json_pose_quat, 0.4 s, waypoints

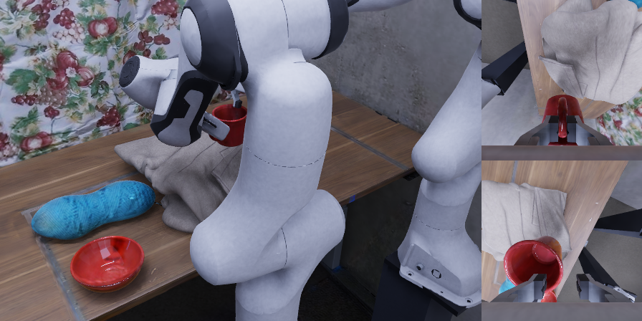R 421 -9 320, -3 22 -98, -92 -38 -6, 36. L 450 82 279, 10 -70 -71, 99 14 -1, 9. Camera -455 628 856, 69 -49 -54, -58 -82 0
{"right": {"position": [0.421, -0.009, 0.320], "rotation": [0.083, -0.827, 0.552, 0.072], "gripper": 0.036}, "left": {"position": [0.450, 0.082, 0.279], "rotation": [0.286, 0.604, 0.700, -0.252], "gripper": 0.009}}

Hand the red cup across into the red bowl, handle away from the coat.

{"right": {"position": [0.413, -0.071, 0.334], "rotation": [0.055, -0.878, 0.472, 0.048]}, "left": {"position": [0.433, 0.159, 0.279], "rotation": [0.282, 0.611, 0.696, -0.251], "gripper": 0.000}}
